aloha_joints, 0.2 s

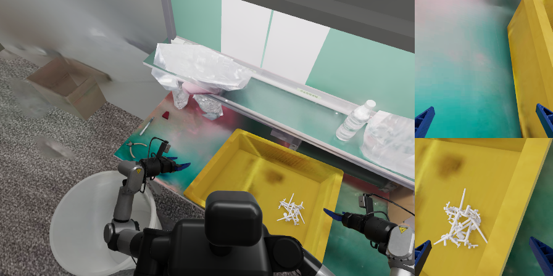R joints 72 -61 -71 -105 47 -74 60, 177 -495 202, 55 33 -77, -1 -91 -40, 102. L joints -18 44 12 -110 -97 -79 -85, 433 189 140, 45 -69 -57, -52 -72 47, 102. Camera -97 26 1246, 52 3 -85, 3 -100 -1
[-0.315, 0.766, 0.203, -1.920, -1.693, -1.375, -1.483, 1.00, 1.260, -1.057, -1.245, -1.825, 0.816, -1.288, 1.046, 1.00]

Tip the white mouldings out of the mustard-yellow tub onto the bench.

[-0.505, 0.794, 0.041, -1.817, -1.623, -1.414, -1.610, 1.00, 1.330, -1.144, -1.187, -1.712, 0.748, -1.319, 1.085, 1.00]
